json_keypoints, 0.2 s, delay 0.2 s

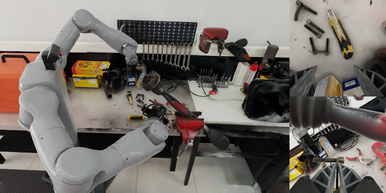R 478 -103 226, 40 90 -18, 75 -43 -50, 3. L 460 323 138, 4 8 -100, -87 49 0, 61. Camera 210 -761 808, 24 77 -59, 95 -30 0
{"right": {"points": [430.8, -211.5, 247.8, 469.7, -98.6, 231.9, 486.8, -108.3, 220.6]}, "left": {"points": [454.4, 313.8, 257.9, 424.7, 343.2, 138.4, 494.7, 303.4, 138.4]}}

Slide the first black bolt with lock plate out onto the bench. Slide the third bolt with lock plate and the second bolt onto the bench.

{"right": {"points": [416.0, -148.4, 221.0, 457.0, -37.4, 198.7, 472.6, -46.6, 190.3]}, "left": {"points": [454.4, 313.7, 258.1, 425.1, 343.1, 138.7, 494.3, 303.6, 138.6]}}
